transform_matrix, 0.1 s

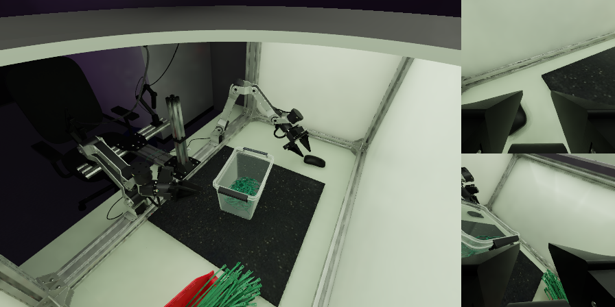R 279 -212 242, 88 47 0, 39 -73 56, 50. L 493 367 97, 81 -23 -54, -36 -92 -16, 51. Camera 632 -569 820, -41 65 -64, 85 53 0
right matrix: -0.259 0.390 0.884 0.279 0.493 -0.733 0.468 -0.212 0.830 0.557 -0.002 0.242; gripper: 0.050
left matrix: 0.459 -0.358 0.813 0.493 -0.319 -0.921 -0.225 0.367 0.829 -0.156 -0.536 0.097; gripper: 0.051

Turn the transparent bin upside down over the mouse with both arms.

right matrix: -0.327 0.425 0.844 0.292 0.528 -0.659 0.536 -0.202 0.784 0.621 -0.009 0.245
left matrix: 0.325 -0.447 0.834 0.485 -0.406 -0.862 -0.304 0.352 0.854 -0.239 -0.462 0.106; gripper: 0.050
